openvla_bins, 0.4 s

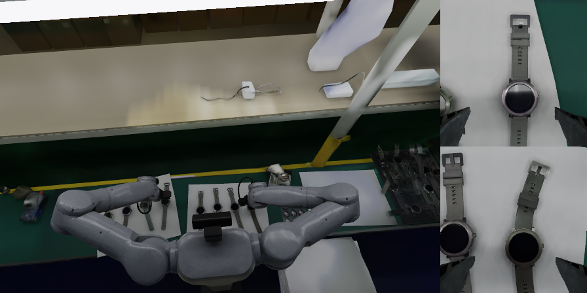R 153 281 1298, -1 33 94, 99 -13 6, 67. L -301 263 1314, 1 33 94, 100 -5 1, 69. Camera 1339, -2 -52 -85

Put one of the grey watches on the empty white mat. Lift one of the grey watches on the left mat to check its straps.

131 130 132 129 128 128 206 132 128 132 129 128 128 205
